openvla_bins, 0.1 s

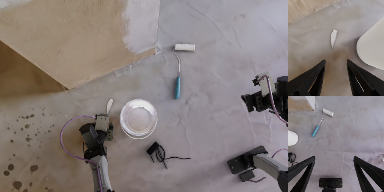R 437 -12 972, -20 -29 94, 92 -38 8, 90. L -187 136 1195, 11 -45 89, 99 13 -6, 50. Camera 1273, 0 -17 -98

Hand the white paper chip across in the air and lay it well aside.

128 128 128 128 128 128 255 129 125 132 129 129 131 142
